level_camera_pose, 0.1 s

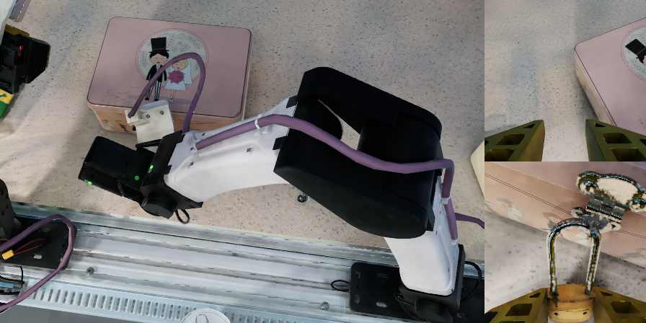R -119 692 321, -11 77 63, 96 -7 25, 29. L -293 537 423, 32 63 71, 89 7 -46, 28. Camera 712, 0 91 41, 100 0 0
R470673330489577563596493525029 L427634356532563571589507454028

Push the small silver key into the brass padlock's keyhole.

R472672328494586551599497517010 L428633352534566567586506450028
